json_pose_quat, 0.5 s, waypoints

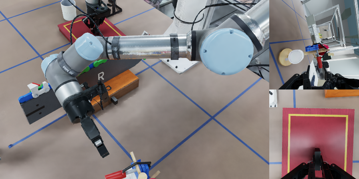R 293 -352 60, 1 0 -100, 100 -7 1, 19. L 745 340 258, 11 95 -28, 25 24 94, 44. Camera 936 621 904, -47 -46 -75, -75 66 7
{"right": {"position": [0.293, -0.352, 0.060], "rotation": [0.004, 0.732, 0.681, 0.004], "gripper": 0.019}, "left": {"position": [0.745, 0.340, 0.258], "rotation": [0.035, -0.135, -0.788, -0.600], "gripper": 0.044}}

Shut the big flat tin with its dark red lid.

{"right": {"position": [0.293, -0.353, 0.062], "rotation": [0.005, 0.732, 0.681, 0.003], "gripper": 0.041}, "left": {"rotation": [0.034, -0.135, -0.787, -0.601]}}
